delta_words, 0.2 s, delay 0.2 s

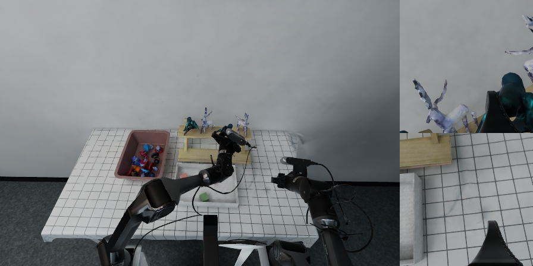R 343 672 342, 7 82 56, 99 1 -14, 40. L 136 627 556, 20 8 98, 82 53 -21, 37. Camera 882, 1 76 66, 100 -1 0

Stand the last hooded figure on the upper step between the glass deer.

R right 0 tipaway 0 open 1 L right 1 down 4 away 28 tipnear 1 ccw 1 close 37
